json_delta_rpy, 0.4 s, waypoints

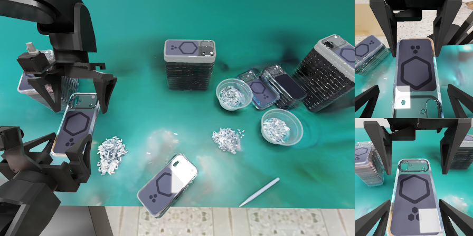R 467 90 192, 46 77 -44, 86 -50 1, 70. L 505 147 199, -35 -63 -69, -87 50 -1, 99. Camera 606 -110 512, 20 40 -90, 89 -46 -1

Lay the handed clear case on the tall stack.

{"right": {"grip": 0.65}, "left": {"position": {"x": -1.8, "y": 1.8, "z": -6.0}, "rotation": {"roll": 0.3, "pitch": 0.5, "yaw": -0.2}, "grip": 0.84}}
